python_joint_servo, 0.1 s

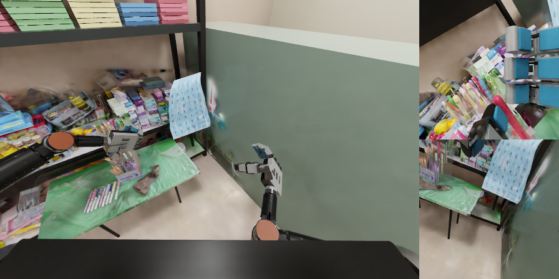R joints 115 -99 13 70 -67 -96 -34, 532 -169 320, 40 72 -57, -63 66 40, 140, tips -102 -33 150, -162 -198 129, -134 -218 126, -104 -235 124. L joints -145 -44 -32 70 -96 -39 -43, 712 489 328, 76 64 4, 64 -76 -11, 6, tips -99 74 130, -84 90 117, -55 99 108, -29 112 98. Torso joints 403. Base. Camera 127 -2 856, 73 0 -69, 0 -100 1
right.servo_j([2.013, -1.728, 0.227, 1.214, -1.164, -1.672, -0.587])
right.gripper.move(0.140)
right.move_thumb(-0.102, -0.033, 0.150)
right.move_index(-0.162, -0.198, 0.129)
right.move_middle(-0.134, -0.218, 0.126)
right.move_ring(-0.104, -0.235, 0.124)
left.servo_j([-2.524, -0.761, -0.557, 1.229, -1.671, -0.681, -0.748])
left.gripper.move(0.006)
left.move_thumb(-0.099, 0.074, 0.130)
left.move_index(-0.084, 0.090, 0.117)
left.move_middle(-0.055, 0.099, 0.108)
left.move_ring(-0.029, 0.112, 0.098)
torso.move(0.403)
base.move(0.000, 0.000, 0.000)

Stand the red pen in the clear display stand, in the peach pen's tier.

right.gripper.move(0.142)
right.move_thumb(-0.102, -0.034, 0.150)
left.servo_j([-2.499, -0.776, -0.568, 1.202, -1.683, -0.668, -0.708])
left.gripper.move(0.005)
left.move_ring(-0.028, 0.112, 0.098)
